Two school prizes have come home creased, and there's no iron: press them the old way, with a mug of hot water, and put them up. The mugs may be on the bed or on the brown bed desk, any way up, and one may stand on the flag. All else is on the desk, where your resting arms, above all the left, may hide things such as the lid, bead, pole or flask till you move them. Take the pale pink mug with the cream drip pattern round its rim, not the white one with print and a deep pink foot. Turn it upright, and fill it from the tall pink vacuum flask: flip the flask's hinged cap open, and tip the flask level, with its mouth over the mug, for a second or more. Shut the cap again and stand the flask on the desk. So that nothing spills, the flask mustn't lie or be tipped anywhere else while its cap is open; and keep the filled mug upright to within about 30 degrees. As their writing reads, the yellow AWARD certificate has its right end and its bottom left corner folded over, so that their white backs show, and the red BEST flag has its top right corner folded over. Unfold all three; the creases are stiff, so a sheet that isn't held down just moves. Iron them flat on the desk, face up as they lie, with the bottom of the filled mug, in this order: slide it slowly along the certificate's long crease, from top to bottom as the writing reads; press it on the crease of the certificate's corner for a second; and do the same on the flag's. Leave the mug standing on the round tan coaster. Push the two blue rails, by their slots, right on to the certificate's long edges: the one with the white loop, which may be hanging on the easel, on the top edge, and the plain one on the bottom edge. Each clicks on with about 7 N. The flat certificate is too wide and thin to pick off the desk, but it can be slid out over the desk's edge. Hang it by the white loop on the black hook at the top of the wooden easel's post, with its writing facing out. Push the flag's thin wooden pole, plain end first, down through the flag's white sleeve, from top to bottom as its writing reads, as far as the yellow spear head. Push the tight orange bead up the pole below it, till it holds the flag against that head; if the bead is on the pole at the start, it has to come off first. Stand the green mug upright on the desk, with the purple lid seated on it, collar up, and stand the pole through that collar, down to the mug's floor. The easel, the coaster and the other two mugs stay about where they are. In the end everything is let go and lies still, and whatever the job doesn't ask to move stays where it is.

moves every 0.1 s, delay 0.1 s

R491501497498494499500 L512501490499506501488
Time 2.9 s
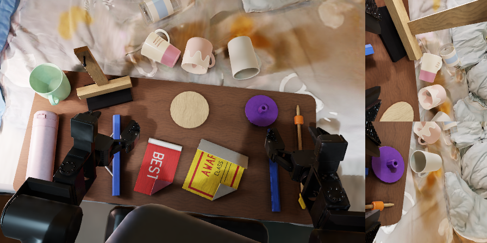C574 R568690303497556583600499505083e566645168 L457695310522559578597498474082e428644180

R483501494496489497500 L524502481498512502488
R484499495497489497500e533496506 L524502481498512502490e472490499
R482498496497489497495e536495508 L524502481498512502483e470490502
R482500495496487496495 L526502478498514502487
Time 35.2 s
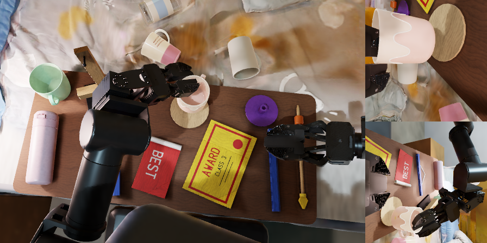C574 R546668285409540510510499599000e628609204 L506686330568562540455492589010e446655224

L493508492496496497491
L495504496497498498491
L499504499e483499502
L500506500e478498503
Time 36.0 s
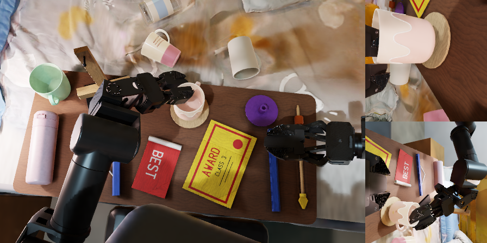C574 R546668285409540510510499599000e628609204 L503691328568562539451499587010e438655223

L500504500e483498503
hold
hold
hold
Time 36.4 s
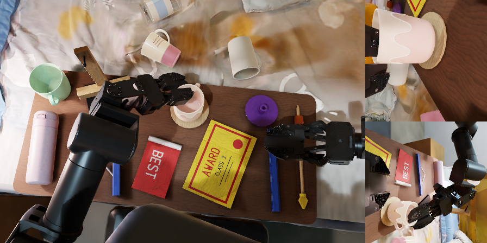C574 R546668285409540510510499599000e628609204 L503693328568562539451499587010e434654223

hold
L500500500500499500523
L500500500500499500523
L500500499500500500519
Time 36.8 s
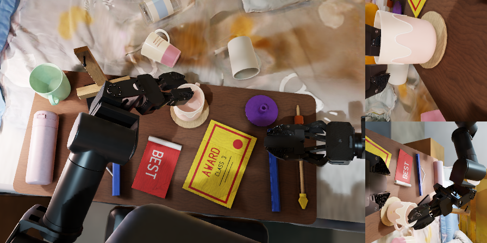C574 R546668285409540510510499599000e628609204 L503693328568562540451499587018e434654223

L500501499500500500508
hold
hold
hold
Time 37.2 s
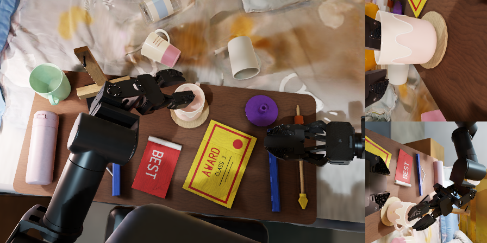C574 R546668285409540510510499599000e628609204 L503693328568562540450499587031e434654223

hold
L492488495
L485475490
L478471488501502502500
L476473485501505504500
L475481483503510507508
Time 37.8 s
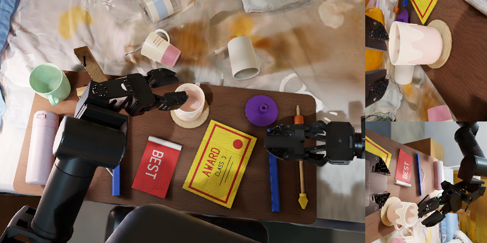C574 R546668285409540510510499599000e628609204 L497683324568562538453498588031e428653222

L475489483504513510508
L475494482504514511510
L477493482505515511507
L477494482504515511509
